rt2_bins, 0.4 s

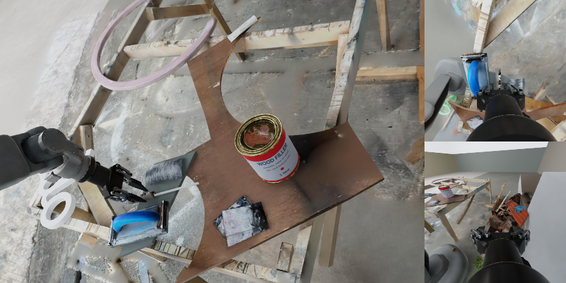R 301 -564 144, 70 39 -59, 48 -88 -1, 101. L 288 536 31, 13 -20 -97, 86 51 1, 32. Camera 207 -182 706, 30 63 -71, 47 -75 -46

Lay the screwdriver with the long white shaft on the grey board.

0 128 128 128 128 128 128 0 128 128 178 128 128 128 173
